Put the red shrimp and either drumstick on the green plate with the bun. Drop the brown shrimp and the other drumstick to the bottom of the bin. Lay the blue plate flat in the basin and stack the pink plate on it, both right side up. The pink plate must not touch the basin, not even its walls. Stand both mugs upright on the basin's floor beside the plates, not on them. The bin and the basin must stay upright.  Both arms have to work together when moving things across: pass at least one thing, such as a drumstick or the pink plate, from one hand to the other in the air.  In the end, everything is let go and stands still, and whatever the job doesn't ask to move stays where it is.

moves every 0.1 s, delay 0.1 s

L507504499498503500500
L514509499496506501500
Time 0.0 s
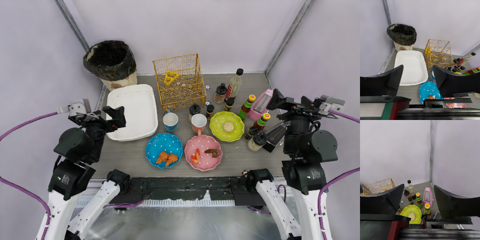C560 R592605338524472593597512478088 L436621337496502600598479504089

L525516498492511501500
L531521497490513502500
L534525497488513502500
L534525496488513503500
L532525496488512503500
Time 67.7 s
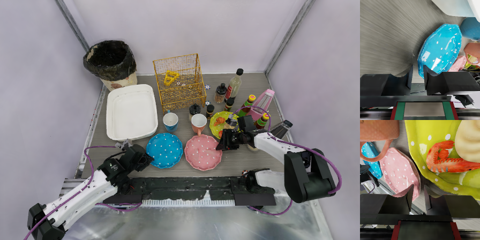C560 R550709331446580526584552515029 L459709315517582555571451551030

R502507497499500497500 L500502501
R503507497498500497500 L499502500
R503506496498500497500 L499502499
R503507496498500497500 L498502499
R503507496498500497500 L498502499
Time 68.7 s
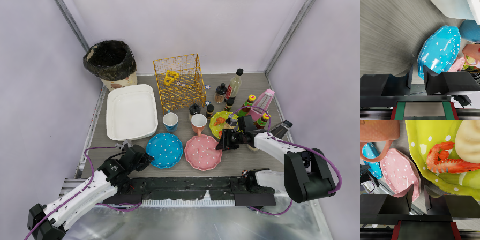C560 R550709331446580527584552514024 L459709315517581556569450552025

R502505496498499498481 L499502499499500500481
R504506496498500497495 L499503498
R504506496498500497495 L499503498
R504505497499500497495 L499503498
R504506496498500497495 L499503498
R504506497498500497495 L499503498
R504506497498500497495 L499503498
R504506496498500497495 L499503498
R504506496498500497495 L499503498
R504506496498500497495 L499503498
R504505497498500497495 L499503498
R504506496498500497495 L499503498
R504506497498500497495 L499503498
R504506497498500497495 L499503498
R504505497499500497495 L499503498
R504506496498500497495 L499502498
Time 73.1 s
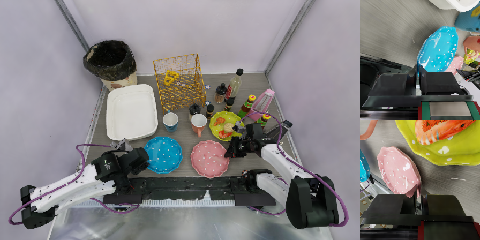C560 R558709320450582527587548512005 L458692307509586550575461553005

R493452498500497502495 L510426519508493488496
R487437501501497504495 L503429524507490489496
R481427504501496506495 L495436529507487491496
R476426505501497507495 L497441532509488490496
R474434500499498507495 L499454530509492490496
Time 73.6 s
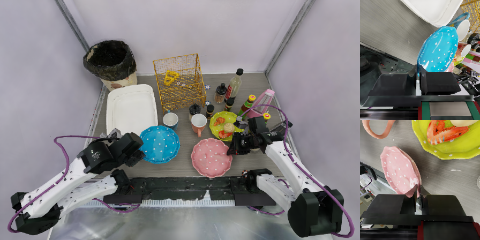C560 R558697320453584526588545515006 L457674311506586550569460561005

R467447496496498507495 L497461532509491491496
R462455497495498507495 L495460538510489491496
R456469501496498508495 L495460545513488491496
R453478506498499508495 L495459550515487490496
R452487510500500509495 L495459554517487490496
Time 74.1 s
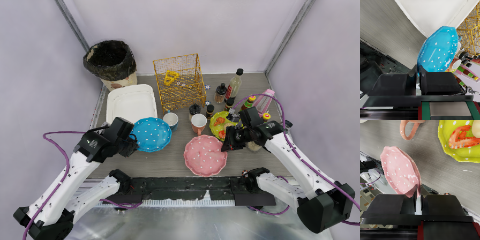C560 R547683319450585519586546521006 L449670320494589546555465575005

R450489516503500510495 L496457557519487490496
R449491520505500511495 L495456559521487491496
R448494521505499512495 L494456561521486492496
R448497519505499512495 L492458562521485493496
R448499518504499512495 L490460563521484494496
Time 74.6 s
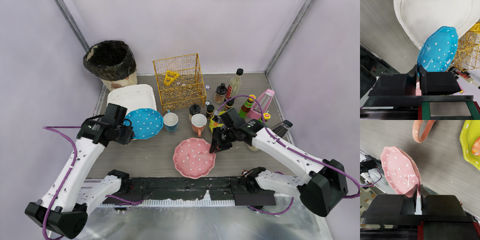C560 R534688320450586513586546523006 L442669333485589543539466585005

R459494515505499512495 L489466563522484495496
R470488513504500512495 L488471563523482496496
R479483512505501511495 L486476563524481496496
R482481510504501511495 L485480563524481497496
R484481508504501510495 L483484562523480498496
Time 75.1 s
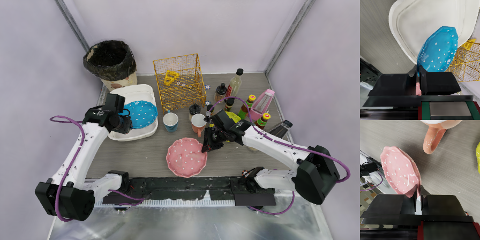C560 R526692322449585513585548524006 L437672346479589541525464590005

R484482507503500510495 L482489560522480499496
R485482507503500509495 L482491559521480499496
R485482506503500509495 L481491559521480499496
R485482506503500509495 L481492558522481500496
R485482506503500509495 L481494557522482501496
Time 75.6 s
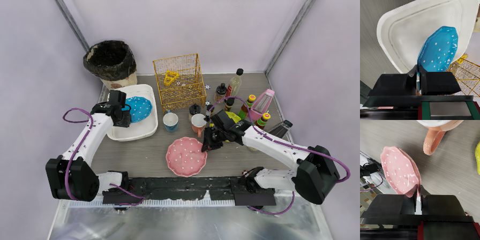C560 R526692323448585514585548524006 L431681357471588538509463593005

R485482506503499510495 L486497549522485501496
R485482506503499510495 L489496542522488501496
R485482506503499509495 L492492537522491501496
R486483504502499509495 L494481535521492501496
R487483504502499508495 L494477536521493501496
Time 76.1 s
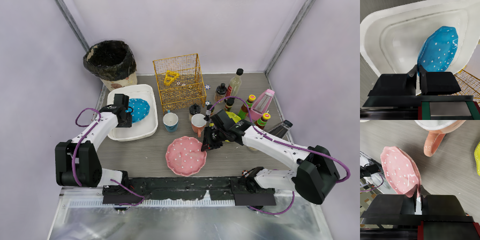C560 R525691323448584515584548524006 L428692362466587536500462593005

R487483504502499508495 L495476536521493501496
R487483504502499508495 L495478534520494501496
R486483504502499509495 L494480531519494501496
R487483504502499508495 L495480530518494501496
R487483504502499508495 L495478531518494501496
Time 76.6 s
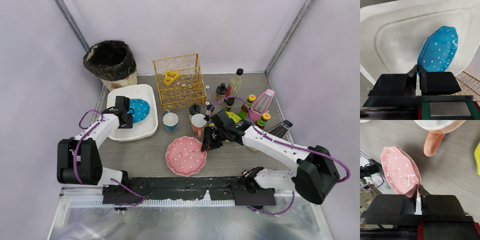C560 R525691323448584515584548524006 L427696363466586537499460592005

R487483504502498508495 L495478532518494501496
R487483504502498508495 L495476532519494501496
R487483504502498508495 L495474531519494501496
R487483504502498508495 L495471531518494501496
R487483504502498508495 L495469532518494501496
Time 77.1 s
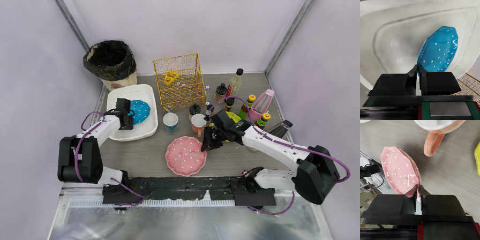C560 R525691323448584515584548523006 L427700363466586537499460592005

R487484504502498508495 L495468532518494501496
R488484504502499508495 L495468532518494501496
R489485504502499507495 L495468532519494501496
R491487504502500505495 L495468532519494501496
R493488504502500505495 L495468532519494501496
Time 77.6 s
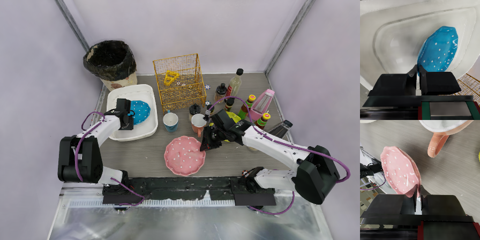C560 R524690323445582514583551524006 L427700363466586537499460592005

R493488504502500504495 L495468531518494501496
R493488504502500504495 L495469530518494501496
R493488503502500504495 L495470528517495501496
R494488504502500504495 L496470527516496501496
R494488504502500504495 L497471525515496501496
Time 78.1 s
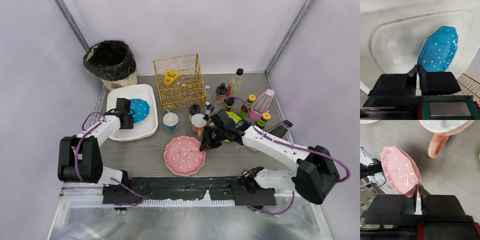C560 R524690323445582515582551524006 L427699365465585539498457590005

R494488504502499504495 L497471525515496501496
R494488504502499504495 L497472525515496501496
R494488503502499504495 L497472525514497501496
R493488503503499504495 L497472525514497501496
R494488503503499504495 L497472524514497501496
R494488504503500504495 L497471525515497501496
R494488504503500504495 L497471525514497501496
R494488504503500504495 L497472524514497501496
R494489504503500504495 L497472524514497501496
R494489504502500504495 L497472524514497501496
R494489503502500504495 L497472525514497501496
R495490503502499503495 L497472525514497501496
R495490503502499503495 L498472524514497501496
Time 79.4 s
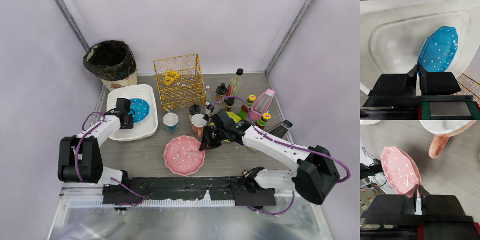C560 R523690323444582515582552524006 L427699365465585540497457590005

R495490503502499503495 L498473523514497501496
R495490503502499503495 L498473522513497500496
R496490502502499503495 L499473522513497500496
R496491502502499503495 L499474521513498500496
R498494501 L499474521513498500496
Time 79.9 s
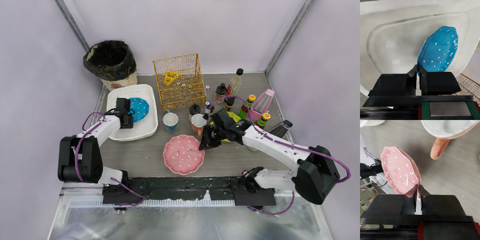C560 R523689324443581515582552525006 L426699366464584540497456590005

R499496500 L499474521512498500496
R499497500 L499474521512498500496
R499497500 L499474520512498500496
R499497501 L499474520512498500496
R499497501 L500477521511498500496
R499497501 L500480521511498500496
R499497501 L501482522510498500496
R499497500 L501485522510498500496
R499497501 L502487523509498500496
R499498501 L502489522508498500496
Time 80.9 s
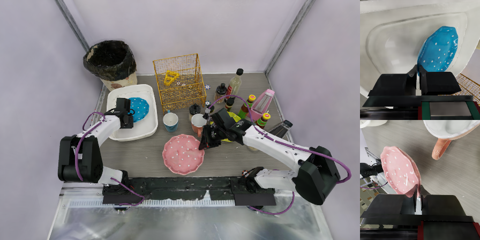C560 R522688324442580516581553525006 L426699366464584541497455589005

L502490522508498500496
L501489522509498500496
L501488523510498500496
L501489523510498500496
L501491522510498500496
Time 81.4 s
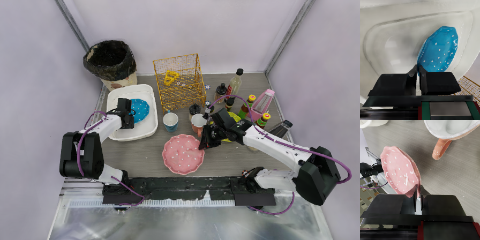C560 R522688324442580516581553525006 L426701366464585539496457590005

L501492520510498501496
L501494518509498501496
L501496516509498501496
L501497514508498501496
L502498512508499500496
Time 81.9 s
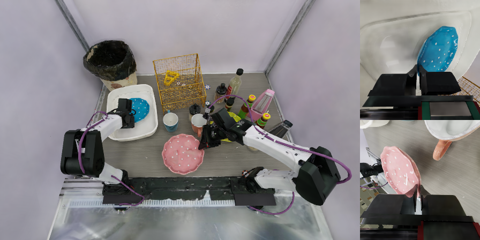C560 R522687324442580516580554526006 L426703368464584540496455589005

L502498511508499500496
L502498510507499500496
L502498508506499500496
L502500505505499501496
L502501504505499501496
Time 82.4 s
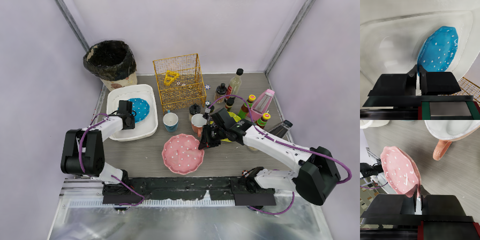C560 R522687324442580516580554526006 L426705368464583542495453588005

L502502502505499501496
L503503500504499501496
L503503499
L502504498
L502506496
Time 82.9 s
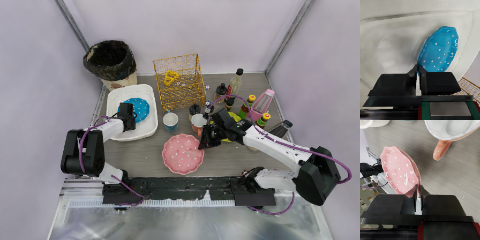C560 R522687324442580516580554526006 L426706369463581545494450586005

L502506495
L502508495
L502510494
L502511494
L502513494
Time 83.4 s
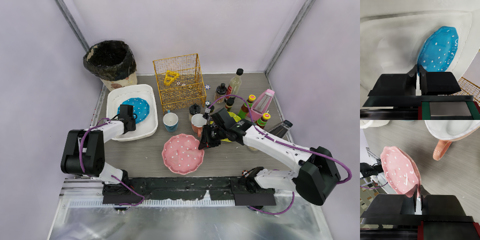C560 R522687324442580516580554526006 L426707369463580547494447585005

L502515494497501500496
L503517494496501500496
L500500500500500500496
L500500500
hold
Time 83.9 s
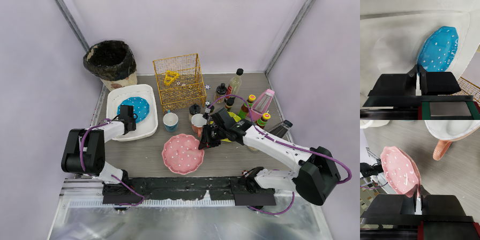C560 R522687324442580516580554526006 L426708370463579549494445583005

L501501498
L501501498499501500518
L501501498499501500518
L502501498499501500516
L501503495
L501503494497501500500
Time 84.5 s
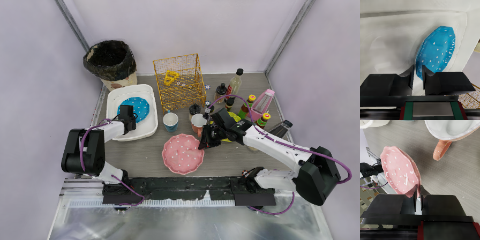C560 R522687324442580516580554526006 L426707371463578551494443582022

L501504494497501500500
L501504493496501500500
L502493486496501500500
L502482478496501500500
L504465466496502500514
L506454457495503500515
L513457453494509500511
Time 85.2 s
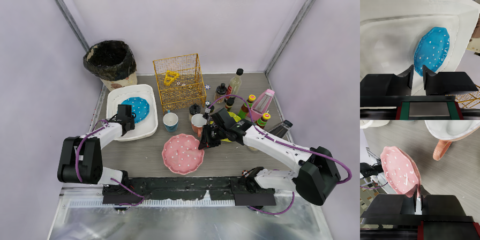C560 R522687324442580516580554526006 L426699368463576553493440580030

L519467451491514501500
L525480453488520502500
L529489454486524502500
L531493455486527502500
L533494455488529502500
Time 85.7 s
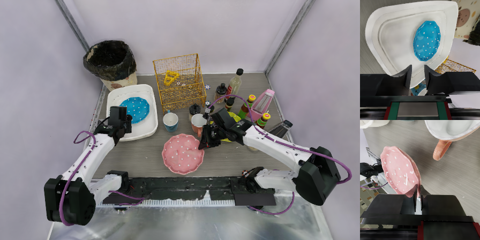C560 R522687324442580516580554526006 L431683356469574560503438579036

L535496454489531502500
L536497454489532502500
L536501453489532503500
L535503453489532503500
L535503452490532503500
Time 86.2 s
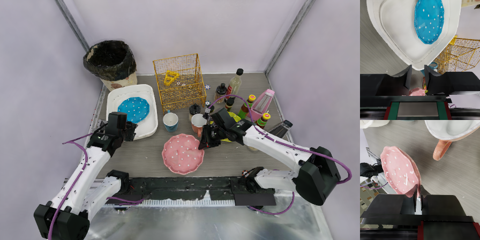C560 R522687324442580516580554526006 L441678345485575564525440576036

L533503452491531503500
L532503452491531504500
L531503452491531504500
L530503453491531505500
L529500453492530504500
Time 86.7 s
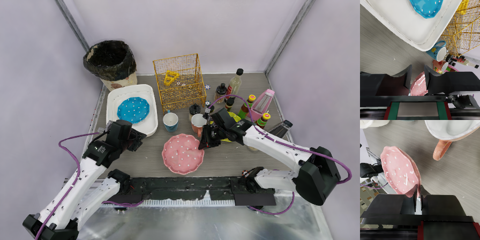C560 R522687324442580516580554526006 L454676331507577564552443563036

L528498454493530504500
L526498454494529504500
L517500465494521505500
L514501468494519505500
L511501472495516505500
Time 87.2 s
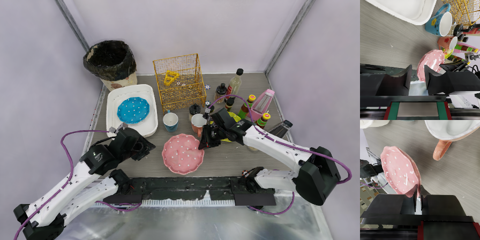C560 R522687324442580516580554526006 L466674318526578557570444544036

L511501472495516505500
L508502477496513505500
L505506483496509505500
L504508488496506504500
L504510488496506504500
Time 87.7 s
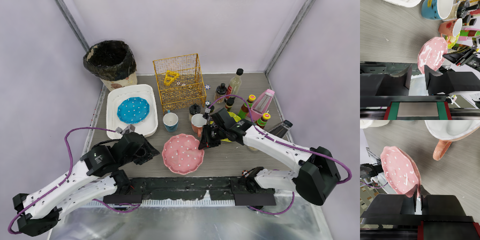C560 R522687324442580516580554526006 L471674311534578552577445533036

L505511489497506504500
L505511490497506504500
L505513491497505504500
L505515491497505505500
L503515492497504505500
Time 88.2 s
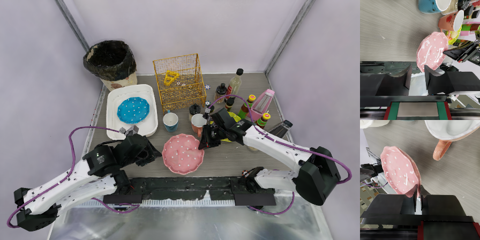C560 R522687324442580516580554526006 L473674310537579550578445529036

L501513492497503504500
L498511495497502504500
L497510494497502504500
L497510494497502504500
L496510494497502504500
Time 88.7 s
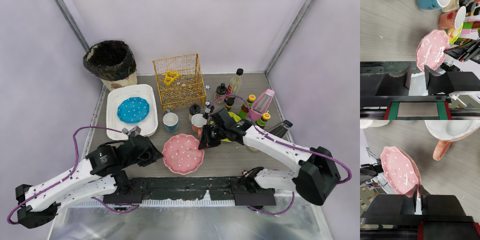C560 R522687324442580516580554526006 L475675309537579549579445528036

L496510494497502504500
L496510494497502505500
L496510494497502505500
L496510494497502505500
L496510494497502505500
L496510494497502505500
L496510494497502505500
L496510494497502504500
L496508494498502504500
L496506495498501503500
L496504496
L496504497
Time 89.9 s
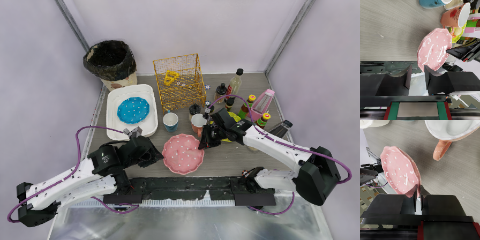C560 R522687324442580516580554526006 L475677308536580548580447527036

L496504497
L496504497
L496504497
L496503497
L496503497
L496503498
L497502498
L497502498
L497502498
L504508500
L510514501
L513519502
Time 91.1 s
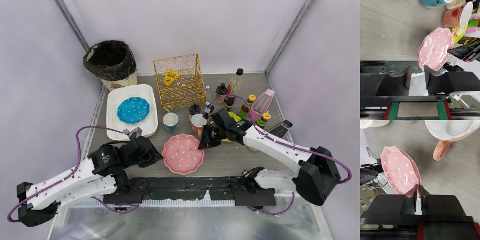C560 R522687324442580516580554526006 L475678308535581547581449528036

L515517504
L514511507502499497500
L512504507503499496500
L511502506503499496500
L510502505502499497500
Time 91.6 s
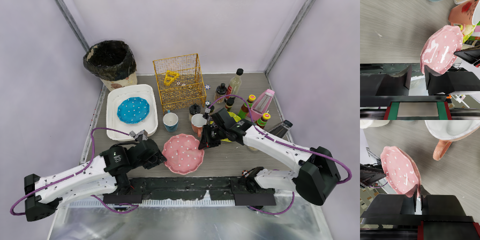C560 R522687324442580516580554526006 L478685308533583545583452528036

L509504504501499497500
L508506504
L508506504
L508505504
L507502503
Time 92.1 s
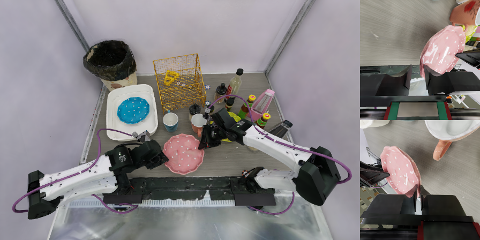C560 R522687324442580516580554526006 L480689309532583545583452529036

L506499503502500497500
L504497502
L503497502
L503497501
L503498501
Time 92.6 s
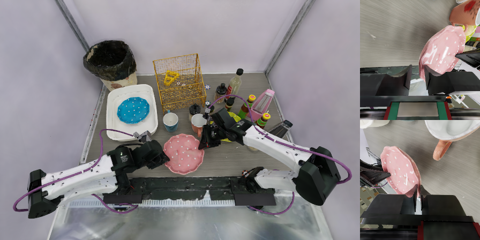C560 R522687324442580516580554526006 L481689309533583546583451529036

L502498501
L502498502
L502498502
L502498502
L502498502
L502498501
L501498501
L501498501
L501498501
L501498501
L501498501
L501498501
L501498501
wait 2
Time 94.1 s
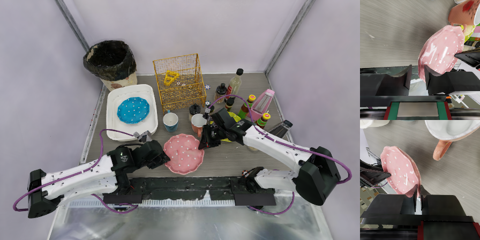C560 R522687324442580516580554526006 L481689309534582546582451528036

hold
hold
hold
L500501500500500501464
L500501500500500500464
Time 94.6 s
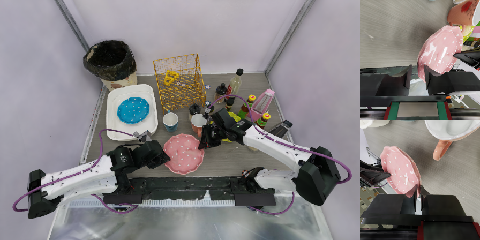C560 R522687324442580516580554526006 L481689310534582547582450528030

L500501500500500500476
L499501499499501501494
L499501499499501501494
L499501499499501501494
hold
hold
hold
L499501498
L499501498
L500501499
L500501498
L499501498
L499501499
hold
L500501498
L500501498
L499501499
L499501499
L500501498
L500501498
hold
L499501498
L499501499
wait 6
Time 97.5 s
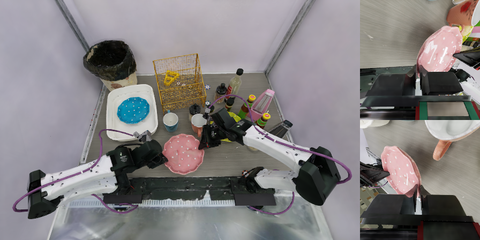C560 R522687324442580516580554526006 L482689310535581547581449528007

hold
hold
R500500500500500500538
R500500499500500500538
R501500500500501499533
R506505501500502496500 L507493503502499496495
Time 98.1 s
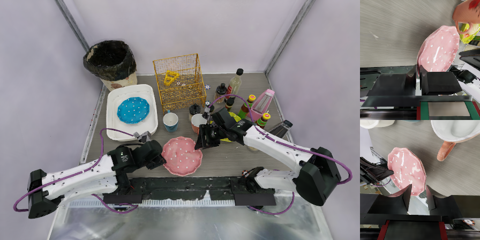C560 R520685324438577516577557527042 L479692308530585543585456528006

R510512499499502493500 L515486507504498491495
R512516498498502491500 L517484509505497490495
R513517499498502491500 L517484509505497490495
R513517499498502491500 L517484510505497489495
R513517499498502491500 L517484510505497489495
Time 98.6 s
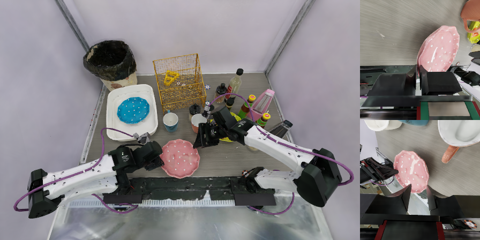C560 R519683324435574516575560528043 L477693307527587542587459528006

R520506501499502491500 L517484509505497490495
R527494503499502490500 L517484509505497490495
R539478506500503489500 L516470510505496490495
R550470506500503488500 L515455511505496490495
R553482500500505485500 L510443517505492489495
